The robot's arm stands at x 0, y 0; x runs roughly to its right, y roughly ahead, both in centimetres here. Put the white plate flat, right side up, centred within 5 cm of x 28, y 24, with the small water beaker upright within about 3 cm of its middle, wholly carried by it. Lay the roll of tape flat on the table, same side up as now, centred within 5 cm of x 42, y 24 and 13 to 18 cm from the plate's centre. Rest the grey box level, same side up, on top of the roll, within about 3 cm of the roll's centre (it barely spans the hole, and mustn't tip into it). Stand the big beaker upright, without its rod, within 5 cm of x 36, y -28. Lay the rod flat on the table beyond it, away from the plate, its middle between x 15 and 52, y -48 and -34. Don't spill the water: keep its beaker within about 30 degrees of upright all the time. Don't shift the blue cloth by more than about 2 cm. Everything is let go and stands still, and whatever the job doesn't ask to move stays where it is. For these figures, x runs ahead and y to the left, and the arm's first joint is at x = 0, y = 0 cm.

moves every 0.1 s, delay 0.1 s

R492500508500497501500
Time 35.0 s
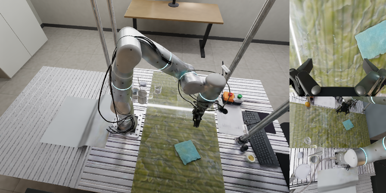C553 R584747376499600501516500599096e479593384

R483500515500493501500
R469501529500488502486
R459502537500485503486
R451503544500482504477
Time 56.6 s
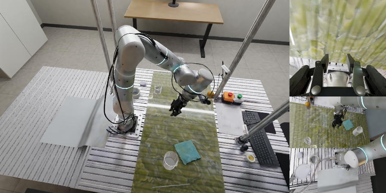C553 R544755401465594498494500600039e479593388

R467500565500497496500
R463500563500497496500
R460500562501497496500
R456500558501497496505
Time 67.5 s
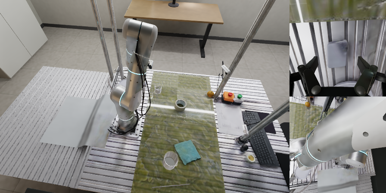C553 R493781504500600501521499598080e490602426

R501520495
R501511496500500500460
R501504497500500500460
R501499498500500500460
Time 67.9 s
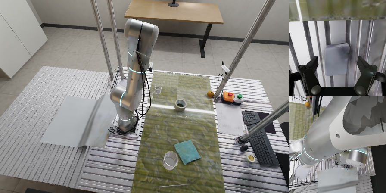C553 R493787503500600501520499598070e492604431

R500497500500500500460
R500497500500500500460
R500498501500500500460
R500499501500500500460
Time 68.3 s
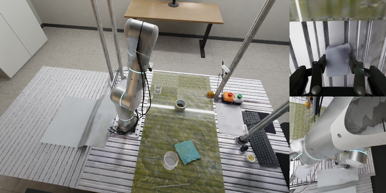C553 R493787503500600500520500598047e492604431

R500499502
R500499501
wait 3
R501488500
R501478500
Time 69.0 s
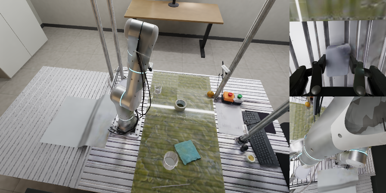C553 R493786502500600500520500598047e491603429

R506460501501501500490
R510449498
R526446490502503499490
R538450483503505499490
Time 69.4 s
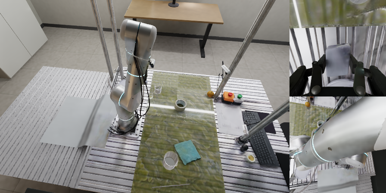C553 R497772498499600498521502598047e487598416

R550465470502507499490
R556476465501507499490
R558488459500508499490
R561495456500509499490
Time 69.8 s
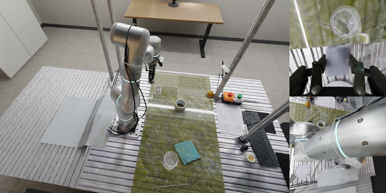C553 R515759486500600500527500596047e479593400

R561499454500508499490
R560501453500509500490
R560501455500509500490
R561500456500509500490
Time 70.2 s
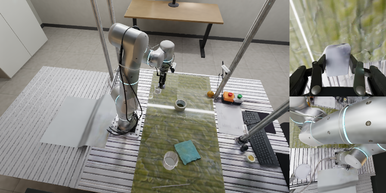C553 R538759469500600500536500593047e478593396

R560501456500509500490
R560502455500509500490
R560506455500508500490
R560509456500508500490
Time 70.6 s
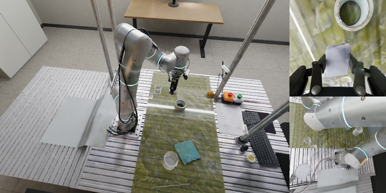C553 R560759452500600500544500590047e484594396

R552515463500507500490
R544520469500506500490
R526522481500504500490
R513522489
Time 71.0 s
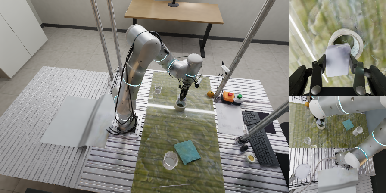C553 R578765439500600501551499586047e494597397

R503518496
R500516497
R499510498499500500533
R499506499499500500533
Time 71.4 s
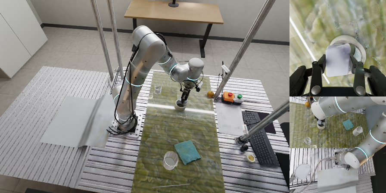C553 R581771437501600501552499585047e500599399

R499503499500500500533
R500502499500500500525
R499502498500500501510
R499502498
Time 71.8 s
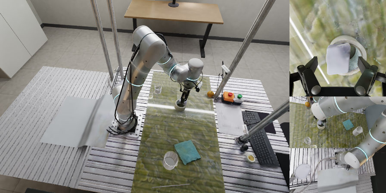C553 R581771437501600500552499585080e500600399

hold
hold
hold
R499489501
R498478502
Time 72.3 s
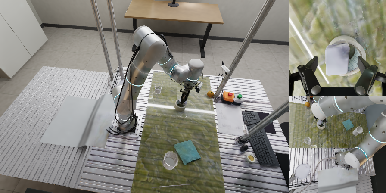C553 R580771436500600500552500585080e499599399

R489468512504492497500
R477466520507485495500
R455475526509478495490
R442484530511473496490
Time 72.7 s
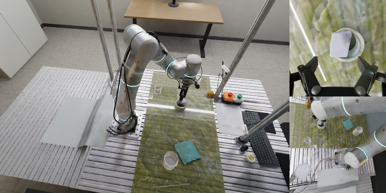C553 R574761442503600507539492592080e489595394

R434493531512472498485
R436496531513472499494
R438498532513472500489
R440498533513472501494
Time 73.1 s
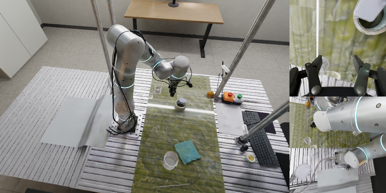C553 R551758455499596527498473596065e474592389

R440498534512472503488
R442497534512473504493
R445496536513472505488
R445498535512472507494
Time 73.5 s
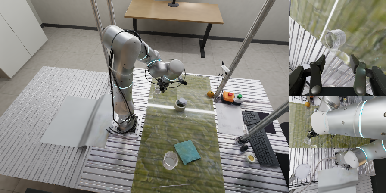C553 R526758468481590540461456581053e472592388

R444498536511473509489
R443497537510472509493
R443500537509472511488
R442502537509471512493
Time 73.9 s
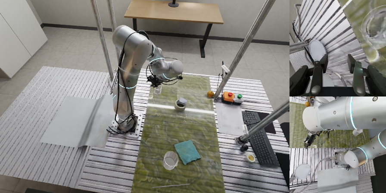C553 R503758481455580539440440553041e485595391

R443509537507472513488
R443514537506472513494
R450526533505476511491
R459537528503481510500
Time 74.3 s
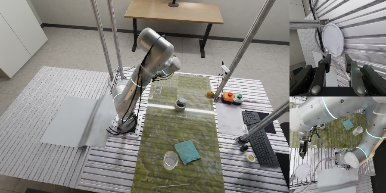C553 R481762494430568523436426521029e510606402

R475538516501489507500
R489534509500495504500
R500519503
R500507502
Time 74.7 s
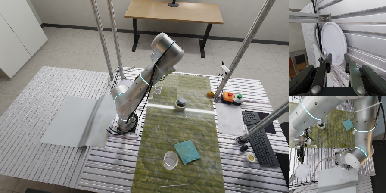C553 R472775500422561513440421511025e526620416

R501501501
hold
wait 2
R498510501
R494519501
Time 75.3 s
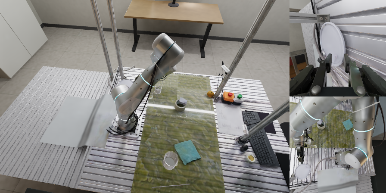C553 R472777500422561513439421511025e527622417

R488519500
R485514499
R483508500
R482505500
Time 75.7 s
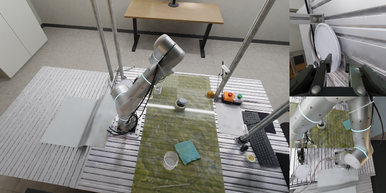C553 R469783501423562514439421511025e530625421

R488502499500500500475
R495500499500500500475
R499499499500500500475
R500498500500500500489
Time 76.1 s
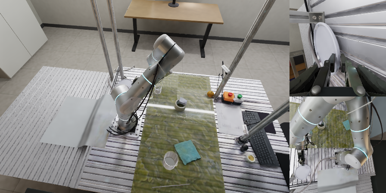C553 R465784501423562513439421511012e529626422

R500498500500500500489
R500499500500500500489
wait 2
R500488500
R500477500
R505461497501501500490
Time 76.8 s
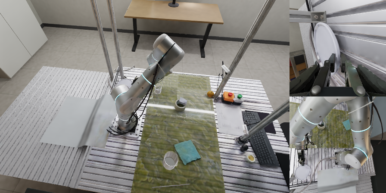C553 R465782501422562513439421511012e528623420

R510451493501502500490
R526450482501506499490
R537453473501508499490
R549467462500511499490
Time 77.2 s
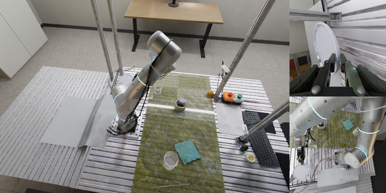C553 R471763496422561517441421513012e519612407

R553479458500513499490
R556490454499514499490
R557496453499514499490
R557499453499514500490
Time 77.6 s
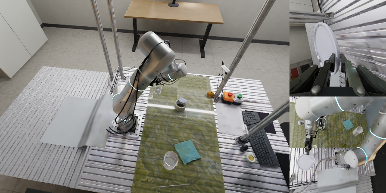C553 R490755479427561529443421522012e508604390

R557501453499514500490
R559502453500514499490
R560501454500514499490
R560502453499514500490
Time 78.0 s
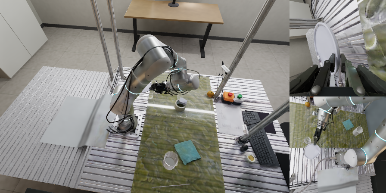C553 R511755460433561542448421532012e505603380

R560503454500514500490
R560510454500514499490
R559515453500513499490
R552528458500512500490
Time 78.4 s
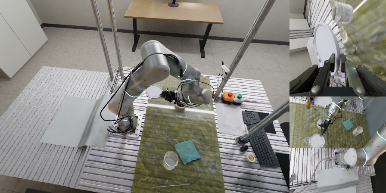C553 R533757442441561553454421541012e508606373

R548539462500511500490
R532546473500508501490
R521548482500505501490
R509538493
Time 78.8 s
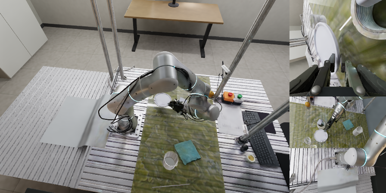C553 R548771429449562560459421546012e519615367

R503529498
R501519500
R500514499
R501509499499500500514
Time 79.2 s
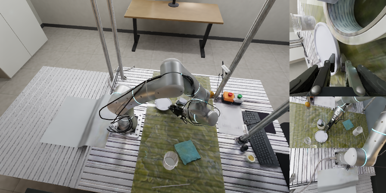C553 R549781428449561561461421546012e526622365

R501505499499500500514
R501502500500500499514
R500502499500500499505
hold
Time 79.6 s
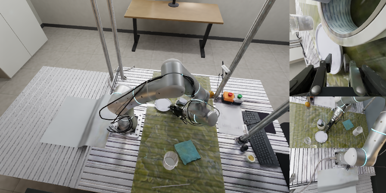C553 R550783428449561560460421547025e527623365

hold
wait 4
R506496493
R512491486
R515482486
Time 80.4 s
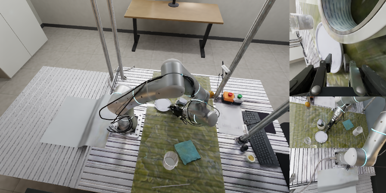C553 R550782427449561560460421546025e526622365

R513475490
R504464504497500497506
R497458515494500495506
R484460539488498489519
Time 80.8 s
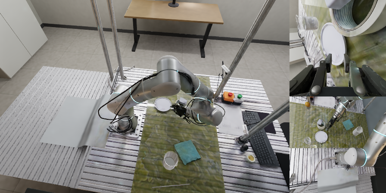C553 R553772424451564559460423550028e518615367

R473468554484498485514
R457478566482495483529
R451491564480495483517
R449500563479494483531
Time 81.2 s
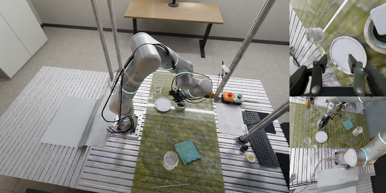C553 R550760445469585542447448567052e494598382

R451504562479494483517
R458506548484494487522
R466508534488493491508
R478509524489497493514
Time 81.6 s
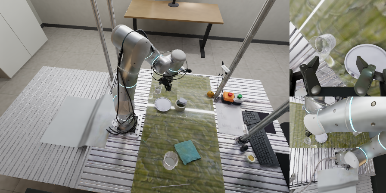C553 R537760468488598516437480575079e481593392

R481507527491497492508
R483513525492498493513
R484519522492498494507
R490515510494499498506
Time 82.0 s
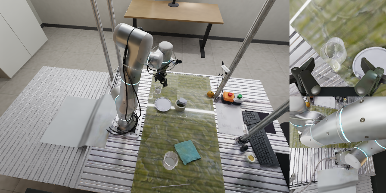C553 R531763479499600504434497575093e483594397

R494508502
R502502499
hold
hold
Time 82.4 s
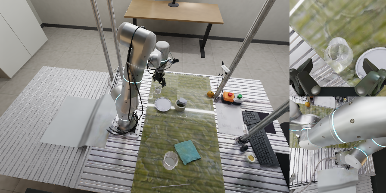C553 R529766480500600500434500575096e487595402

hold
R500508499
R499515499
R498518497
R498516496
R499514497
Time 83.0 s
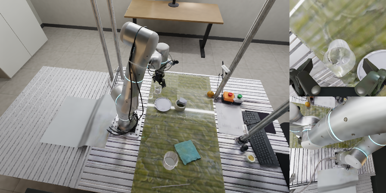C553 R529770481500600500434500575096e490596404

R499513498
R499508497500499500460
R499503497500499500460
R500499498500500500460
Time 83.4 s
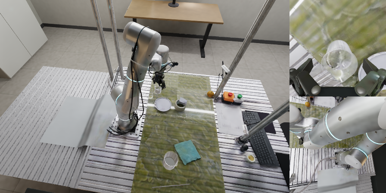C553 R529774481500600500433500575087e492597407

R500497500500500500460
R500498500500500500460
R500498502500500500460
R501498502500500500460
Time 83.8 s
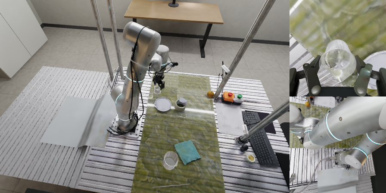C553 R529774480500600500434500575069e492597406

R501498502
hold
hold
hold
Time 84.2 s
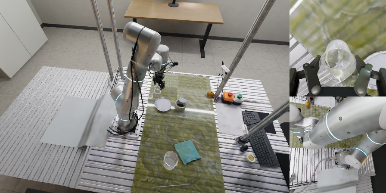C553 R529773480500600500433500575069e491597406

R500489499
R501478498
R506469489501502499490
R509467479502504498490
R513476461501506498490
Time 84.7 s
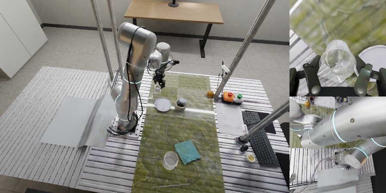C553 R529765476499600500435499576069e485595400

R513486449500506499490
R513496440499507500490
R514501440499508500490
R513509443499508500490
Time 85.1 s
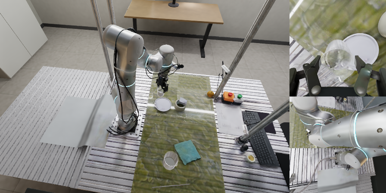C553 R534760458500600501441499580069e472592391

R512515448499507500490
R506520464499505500490
R502522479499503501490
R497520490
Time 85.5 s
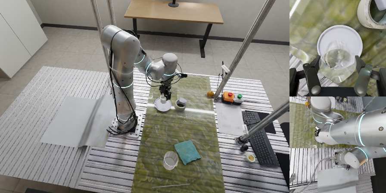C553 R539765443501600501447500585069e470592389

R497516494
R498510496500501500527
R498506497500500500527
R497503497499500501527
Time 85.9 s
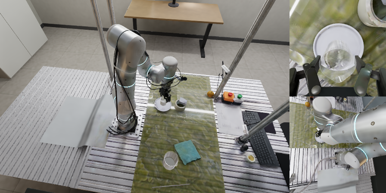C553 R539770441501600501448500585072e475592391

R498502499499500501521
R500501500500500500506
hold
R499501498
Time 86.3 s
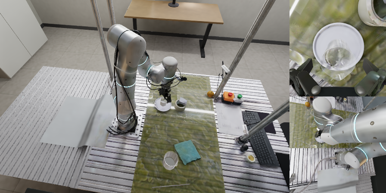C553 R538770441500600501448500585096e476592391

hold
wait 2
R500491499
R500481500
R504465505
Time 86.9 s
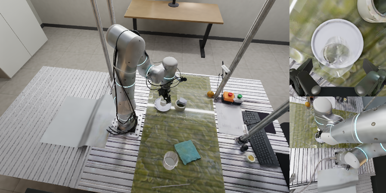C553 R537769439499600499448500585096e473592390

R506454507
R508456509
R509463509502500497500
R506479506
